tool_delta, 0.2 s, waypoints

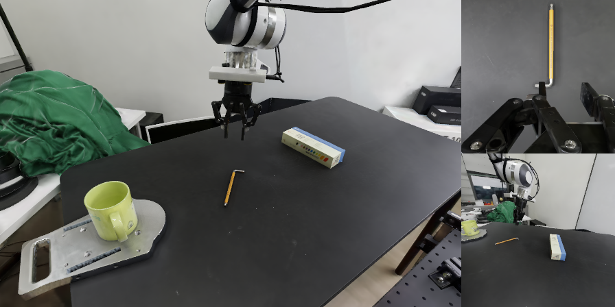R 18 345 605, -5 94 -35, -99 1 17, 44. Camera 471, 1 56 83, 100 -2 0

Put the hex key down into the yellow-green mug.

R495498545499499500501
